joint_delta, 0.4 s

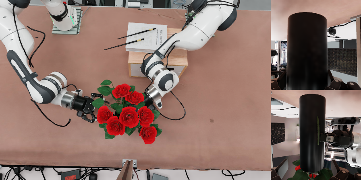R joints -14 54 38 -89 92 129 35, 720 -122 226, 27 96 0, -96 27 0, 89. L joints -22 60 -19 -66 -141 157 -17, 745 -34 182, 62 -76 -18, 77 63 0, 79. Camera 880 23 1045, -32 0 -95, -1 100 1

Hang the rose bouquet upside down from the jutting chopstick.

R536519498543502519513500 L500500500500504500497460
